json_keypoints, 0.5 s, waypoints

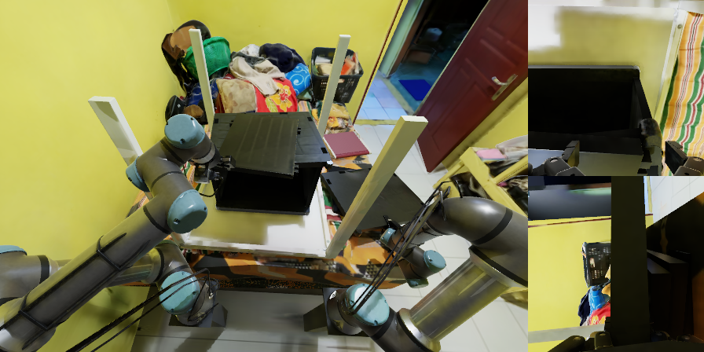R 418 -598 19, 99 9 -7, -8 7 -99, 32. L 376 223 422, 46 -1 -89, 1 100 -1, 87. Camera -117 41 974, 64 1 -77, 5 -100 2
{"right": {"points": [299.3, -608.9, 27.7, 420.5, -599.6, 44.6, 416.4, -595.8, -6.7]}, "left": {"points": [320.2, 224.4, 528.2, 376.7, 276.7, 421.7, 375.1, 169.4, 422.2]}}

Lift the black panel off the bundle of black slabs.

{"right": {"points": [293.9, -609.0, 55.6, 413.9, -598.6, 57.0, 412.2, -597.1, 36.8]}}
